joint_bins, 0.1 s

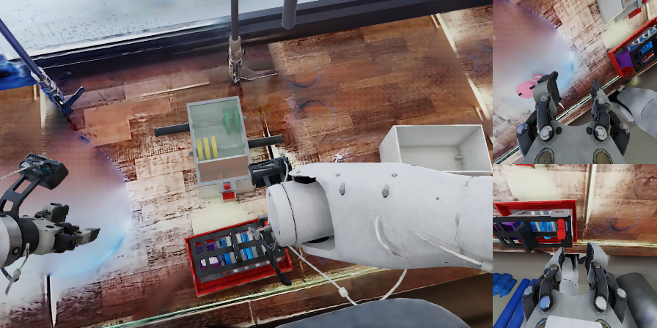R joints 64 -87 -55 -113 100 34 26, 341 -73 141, 9 1 -100, 5 -100 0, 40. L joints -67 -71 103 -106 -47 -37 -6, 429 285 167, 27 -39 -88, -54 -82 20, 57. Camera 188 38 898, 37 -8 -92, -21 -98 0

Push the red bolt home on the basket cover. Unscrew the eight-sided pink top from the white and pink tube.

128 128 128 128 128 128 128 85 131 122 130 136 110 131 109 122
